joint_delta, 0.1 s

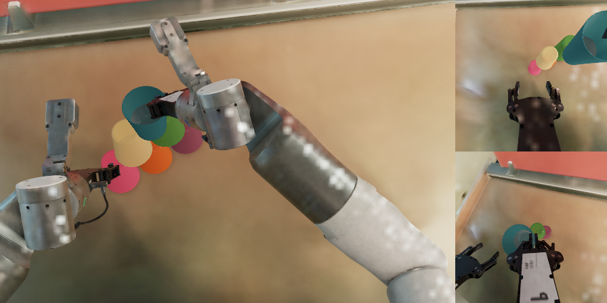R joints 72 1 -51 -64 99 55 -53, 636 72 271, 62 36 -70, 36 -92 -15, 6. L joints -79 52 75 -102 -134 40 68, 541 218 221, 59 0 -81, -4 -100 -2, 69. Camera 177 32 974, 43 -7 -90, -16 -99 0

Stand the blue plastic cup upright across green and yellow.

R511508483500509492503494 L495501506500499498497501
